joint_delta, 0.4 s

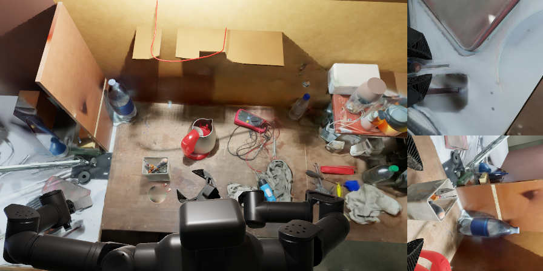R joints -32 -47 88 -130 -41 9 -36, 301 89 245, 60 72 -34, 76 -65 -2, 95. L joints 81 101 18 -90 29 28 -20, 165 633 26, -12 25 -96, -91 -42 0, 24. Camera 39 19 1462, 34 -2 -94, -4 -100 1

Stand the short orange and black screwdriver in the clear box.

L542525516522530483520498
